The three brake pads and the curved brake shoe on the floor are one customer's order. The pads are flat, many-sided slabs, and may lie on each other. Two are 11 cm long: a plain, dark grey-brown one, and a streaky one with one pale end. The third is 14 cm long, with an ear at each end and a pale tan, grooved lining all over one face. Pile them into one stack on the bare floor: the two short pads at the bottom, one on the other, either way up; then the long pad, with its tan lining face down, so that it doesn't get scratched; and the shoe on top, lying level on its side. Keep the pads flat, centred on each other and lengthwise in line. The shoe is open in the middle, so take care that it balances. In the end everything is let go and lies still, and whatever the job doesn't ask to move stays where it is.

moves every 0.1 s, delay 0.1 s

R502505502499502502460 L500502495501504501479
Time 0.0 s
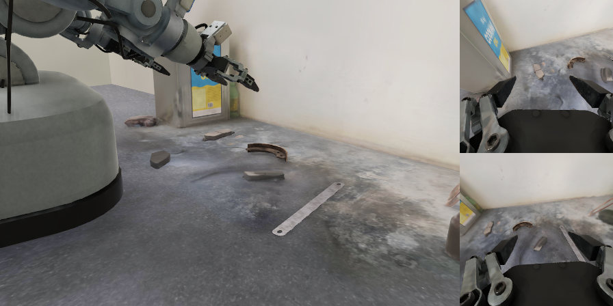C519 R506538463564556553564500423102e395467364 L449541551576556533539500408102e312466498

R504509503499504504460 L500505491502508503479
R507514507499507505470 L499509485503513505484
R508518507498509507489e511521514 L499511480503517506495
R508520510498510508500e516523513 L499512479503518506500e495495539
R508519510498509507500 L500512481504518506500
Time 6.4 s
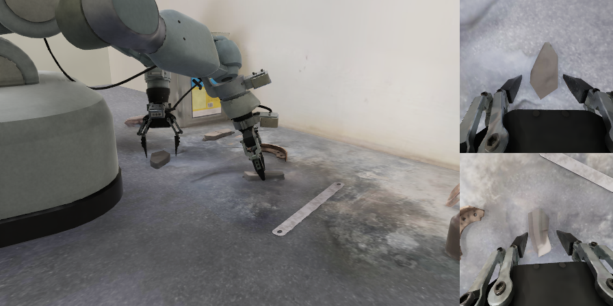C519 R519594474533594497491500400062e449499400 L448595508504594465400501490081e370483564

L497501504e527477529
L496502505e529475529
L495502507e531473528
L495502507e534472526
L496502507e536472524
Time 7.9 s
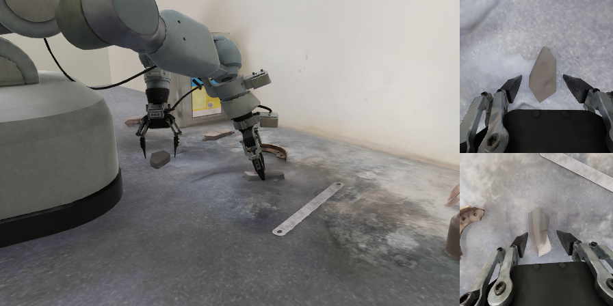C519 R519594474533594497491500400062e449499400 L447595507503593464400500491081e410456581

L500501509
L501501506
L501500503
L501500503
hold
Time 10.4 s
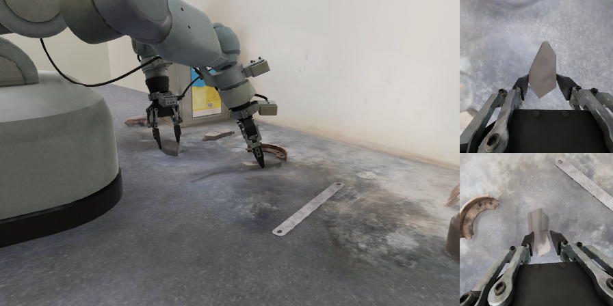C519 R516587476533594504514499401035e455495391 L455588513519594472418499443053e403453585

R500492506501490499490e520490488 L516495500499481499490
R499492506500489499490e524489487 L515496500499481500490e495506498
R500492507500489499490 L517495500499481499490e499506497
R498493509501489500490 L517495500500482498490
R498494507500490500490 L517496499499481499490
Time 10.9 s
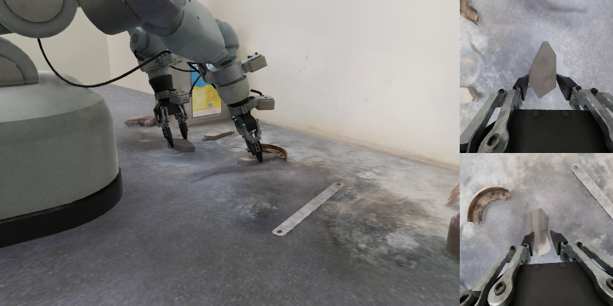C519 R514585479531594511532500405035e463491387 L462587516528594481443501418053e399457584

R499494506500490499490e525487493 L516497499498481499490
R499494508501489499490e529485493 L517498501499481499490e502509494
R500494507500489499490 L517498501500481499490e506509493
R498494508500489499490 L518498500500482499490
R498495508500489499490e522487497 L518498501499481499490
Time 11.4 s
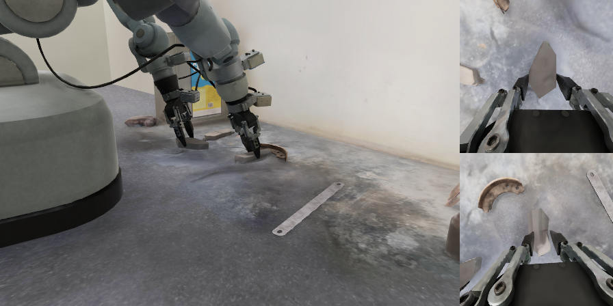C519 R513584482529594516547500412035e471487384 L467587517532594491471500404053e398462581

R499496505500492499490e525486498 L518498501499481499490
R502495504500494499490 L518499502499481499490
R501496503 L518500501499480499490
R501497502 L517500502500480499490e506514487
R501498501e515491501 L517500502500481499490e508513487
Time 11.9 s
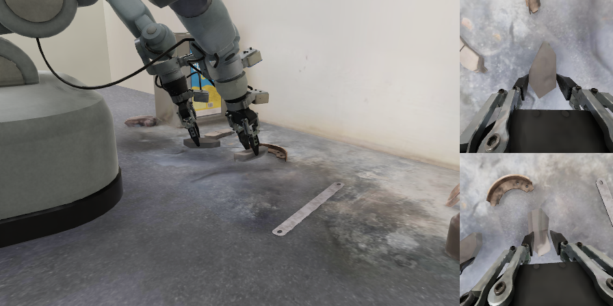C519 R512583484527594519557500418035e478483384 L474588520533594502506500400053e398470575

R502498501e518489501 L517501502500481499490
R505497500 L517502503500480499490
R503497500 L516503502500481499490
L515505503500481499490
Re514491502 L513507503499482499490
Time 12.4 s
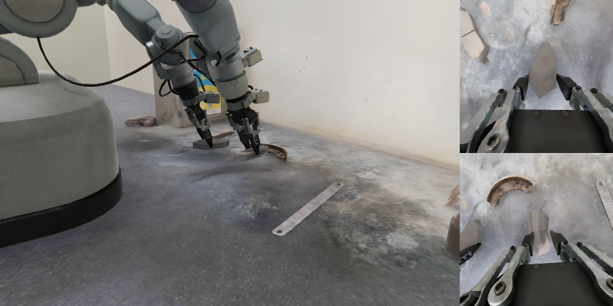C519 R512582484528594519557500418035e481481384 L481590522531594514540501408053e401477568

Re516490502 L509505501499488499490
R503499499 L504505501500494499490
L503505500500496500490
L503506499500497500490
L504505499500497499490
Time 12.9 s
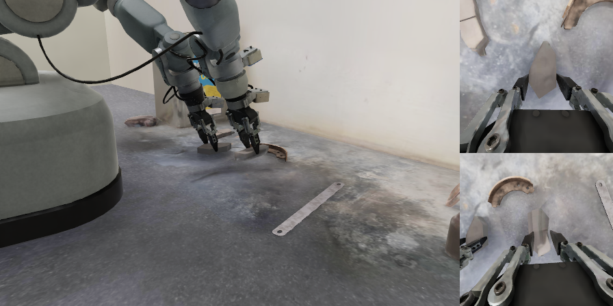C519 R512582484528594519557500418035e485479385 L483593522528594519554501416053e403481563

Re511493502 L503503499
Re511492502 L503503499
L504503499
L503501499
L503499498
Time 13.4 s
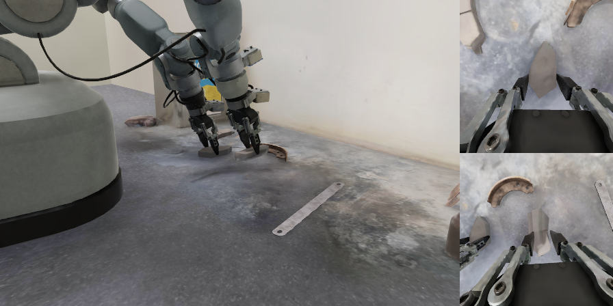C519 R512582484528594519557500418035e487477385 L483596522528594519555501417053e403482561

L502499498
L502499498
L502499499
L502499499
L502499499
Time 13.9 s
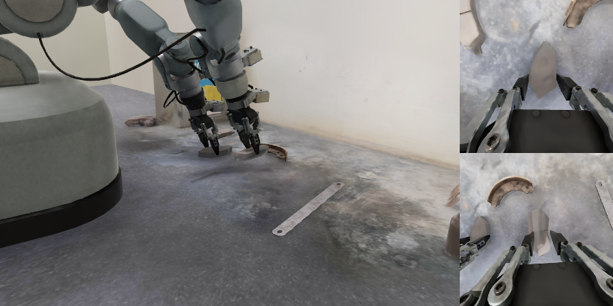C519 R512582484528594519557500418035e487477385 L483596522528594519555501417053e403482561

L502499499
hold
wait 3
L500499500500499500522
L500500500500499500522
L500500499500500500519
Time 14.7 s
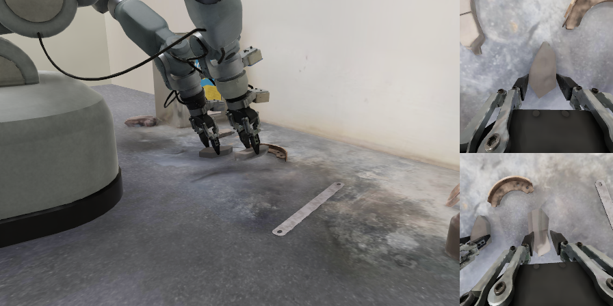C519 R512582484528594519557500418035e488477385 L484595522528594519556500417061e403482561

L498501500500500500507
L498501500
L497501500
L498501501
L498501501
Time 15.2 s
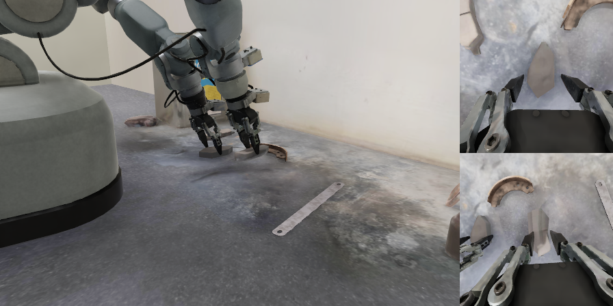C519 R512582484528594519557500418035e488477385 L484595522529594519556500417074e403482561

L499488502
L499476502
R495501507 L505474513499499500500
R490501514 L508478525499497499500
R486501520 L508482536501496499500
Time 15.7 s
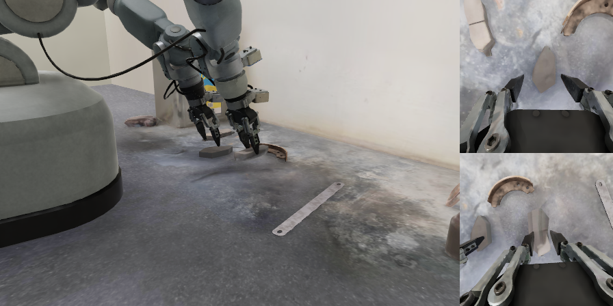C519 R511582485528594519557499418035e487478387 L483588525528594519557500418074e402480565

R484501525500501500490 L507488534500497499500
R482502529 L507491535500497499500
R478502533e496514529 L506493538500496500500
R486502520 L505495525
R487503520 L506497526501498499500
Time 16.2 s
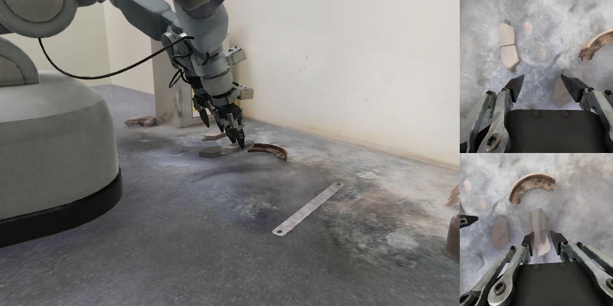C519 R502583499528594519556500417035e485484397 L485584542527594521562500421074e398474572

R484504524499501500490 L505499529500498499500
R477503534 L505498539500496500500
R486503522 L505497528500497500500
R489505518 L506499524501497499500
R489506519500501499490 L504502524
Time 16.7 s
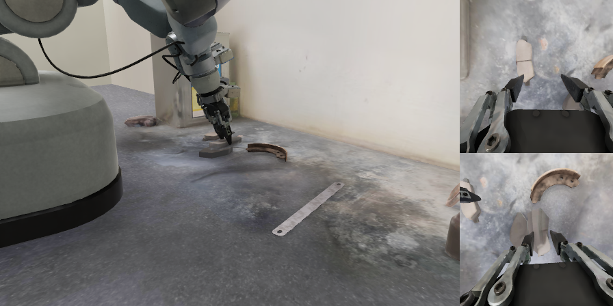C519 R495584510527594518555500417035e482489408 L487583555526594522564500424074e397471575

R484505523 L503502527500498500500
R488505517 L504500524500497500500
R491505512 L504500518
R494503508 L503500512
R496504507 L502501510
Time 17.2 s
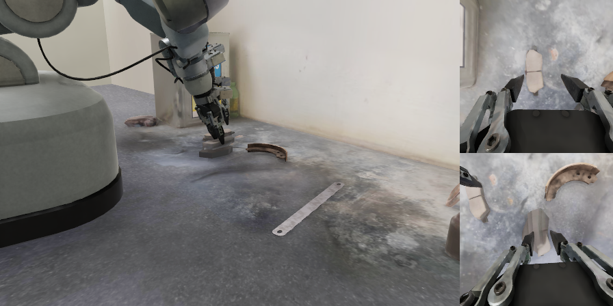C519 R490586518528594519555500416035e478492416 L488585565526594523567500425074e396469577

R497505506 L503502508
R496505506 L503503508500498500500
R496504506500501500490 L503503508
R496505506 L504502506
R495505506 L503502506
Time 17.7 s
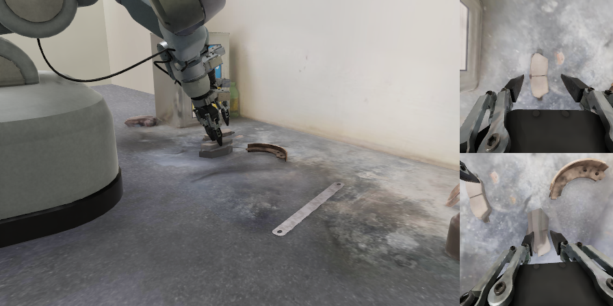C519 R488589521528594518554500416035e477493420 L488587569525594524568500427074e397469577

R496504504 L504501504
R497502502 L503500501
R498501501 L504499499
R498501501 L504498499
R498501501 L503498499
L503498499
L503499499
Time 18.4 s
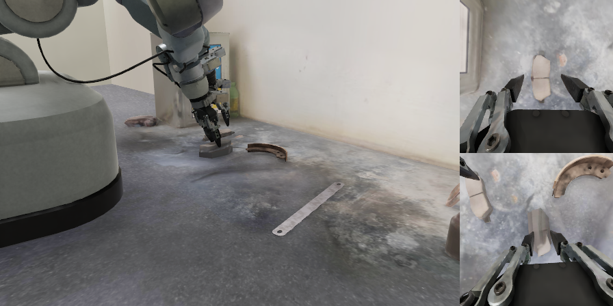C519 R487590522528594518554500416035e476493421 L489587571525594524568500427074e397469576

L502499500
hold
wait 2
L500504501
L500509501
L499512500
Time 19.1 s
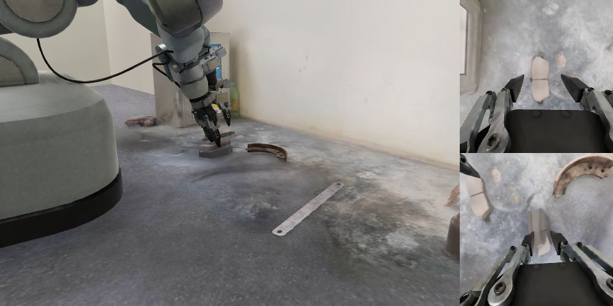C519 R487590522528594518554500416035e476493421 L490588571526594523568500427074e397469576

L497513498
R500500500500499500490 L497512499
L497511499
L497508499
R501500500e507496502 L497508499
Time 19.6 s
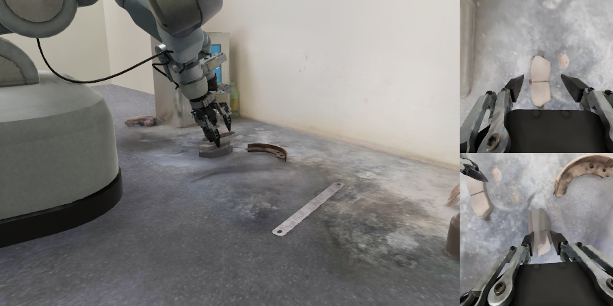C519 R487590522528594518554500416035e476493422 L490592571526594523568500427074e399471574

Re508496502 L498509498
R502500500 L498508498
L498505498
L498503499
L498502498
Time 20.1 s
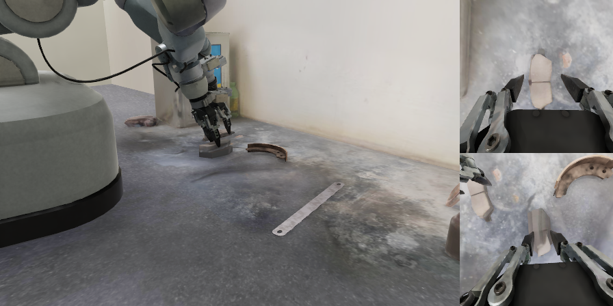C519 R487590523528594518555500416035e477492422 L490594571526594523568500427074e399472573

L498502498
L499502498
hold
hold
hold
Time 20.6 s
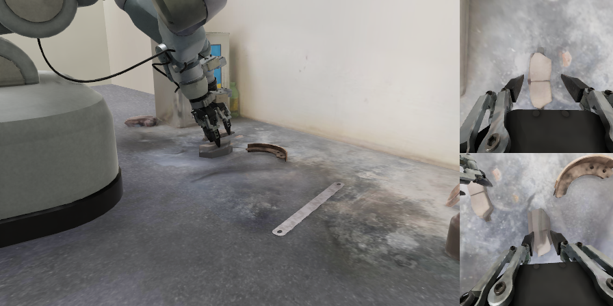C519 R487590523528594518555500416035e478492422 L489595570525594523568500427074e399472573

hold
R500500500500499500540 L499500501500500500460
R500500500500499500540 L500500500500500500460
R500500499500500500535 L500500500500500500460
R499501499500500500516 L500500500500500500460
L500500500500500500461
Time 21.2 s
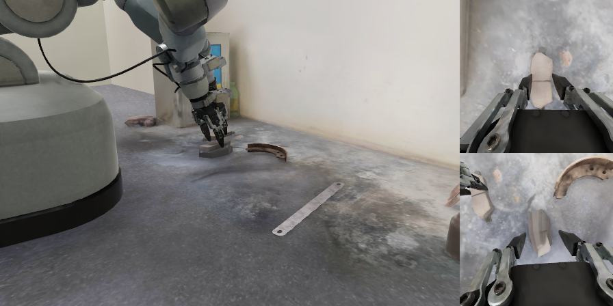C519 R487590523528594519555500416071e478492422 L489595570525594523568500427040e399472573

L500500500500500500461
L500500500500500500461
hold
R500489500 L497489497
R500477500 L495479494499500499490
R500477502506500504500 L494474484495500495490
R500483504511500507500 L494473476491501491490
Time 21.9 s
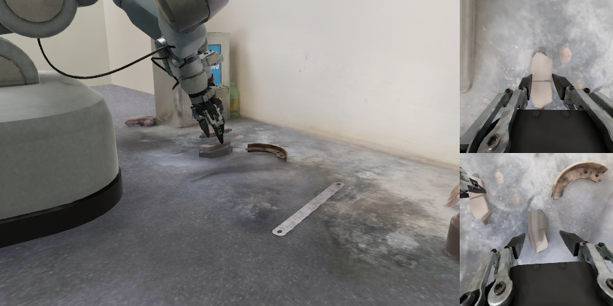C519 R487585522527594520555502417073e479491419 L487591569526594522568499427040e395470576

R502490498510501507500 L491477474490502492490
R498488499512500508500 L491479473488502491490
R499486498515500509500 L495476471486502488490
R501486494515501510500 L493478473486502488490
R500487493515501510500 L494480474486502488490
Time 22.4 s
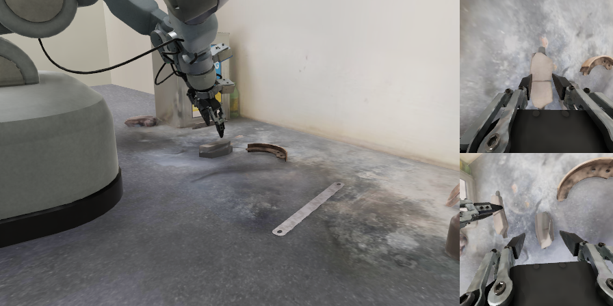C519 R486579522513590541553528420073e483487403 L482580556542591502563472427040e379464582

R500487493516501510500 L496481475485502488490
R500488491515501510500e494489463 L497482478485502488490
R501489490515501510500e492490467 L497484480486501488490
R500489490515501510500 L498485481486501489490
R502492488514501510500 L498486481485502489490
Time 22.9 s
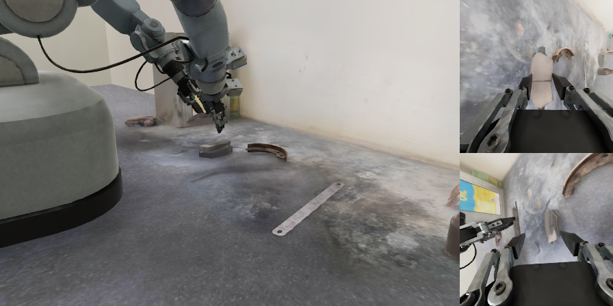C519 R485572519498575566545560433073e482481385 L480572542560577477551441437040e367459584

R503493488514501510500 L499486483486502488490
R503494487514501510500 L498489485486501489490
R502495486514501510500 L499490484486501489490
R502496486514501510500 L501490485486501489490
R503496486514502510500 L502490483486502488490
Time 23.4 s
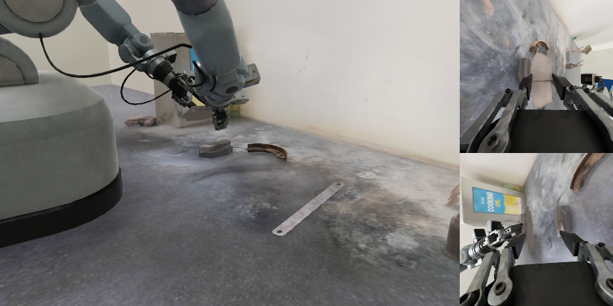C519 R484566514486552584531583454073e480477376 L478566532572553456533417455040e363461582

R503497485514502510500 L502491484486502488490
R502497485514501510500 L502492485486501489490
R501497487513501510500 L502494486486501489490
R501498490512501509500e489513508 L503495487487502490490
R500501493508501506500e490511508 L502498492492501494490
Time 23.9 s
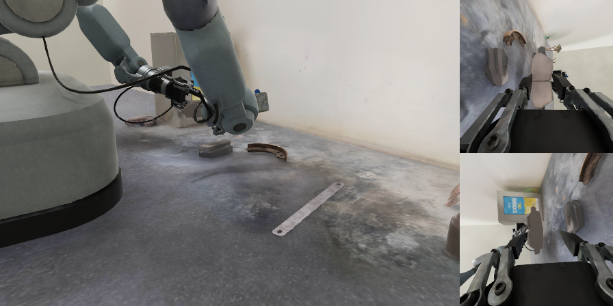C519 R484561508480524595515597479073e477479376 L479560522579523443513403478040e366470576

R501501494506501505500 L503499495494500495490
R501497495507500505500 L504496493493501494490
R500499496507500505500 L504497492493501495490
R499500497506501504500 L504498495494500495490
R499500498504501503500 L503498496496500496490
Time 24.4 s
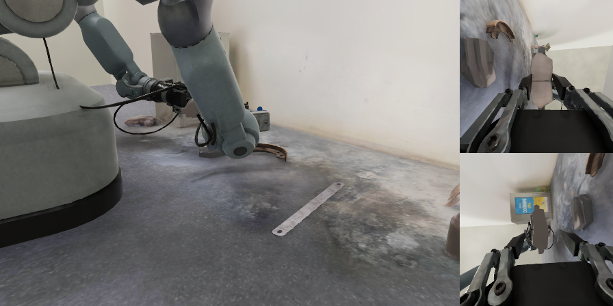C519 R484559505479509597505600492073e474483380 L480559518579508439503401490040e371477570

R498500500504500504500 L503499495495501496490
R496499502505500504500 L504497495494501495490
R498500502504500503500 L504499496496500497490
L503500500
R501501501 L502499501
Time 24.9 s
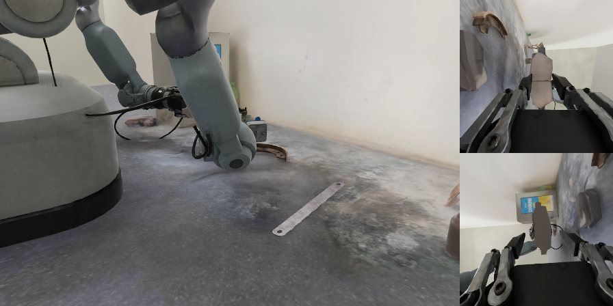C519 R483559505479500598500600500073e472486384 L481559516579499438497400497040e375482566

R500500502 L503497500
R500500502 L503496500
L502496500
L502497500
L502497500
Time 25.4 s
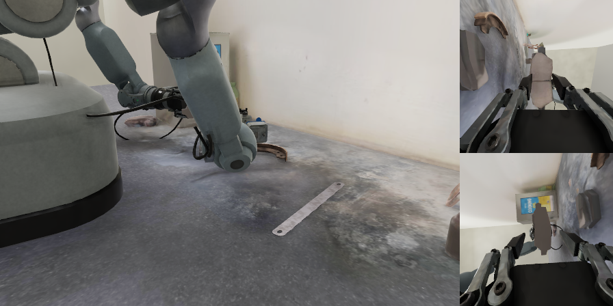C519 R483559505479500598499600500073e473486384 L481559516579499438497400498040e375482566

L502498501
L502499501
hold
hold
hold
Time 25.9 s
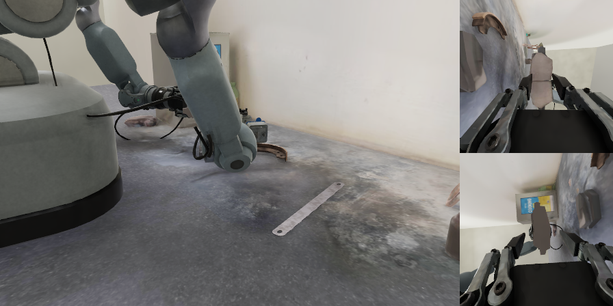C519 R483559505479500598499600500073e472486385 L481559516579499439497400498040e376482566

R496500505
R493501509
R491500512
R492500511
R493499510
R494499508
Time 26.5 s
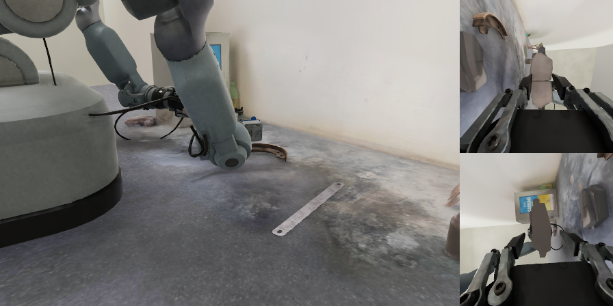C519 R480559509479500598500600500073e472488386 L481559516579499439497400498040e376482566

R495499507
R496500506
R496500507
R496500507
R497499504
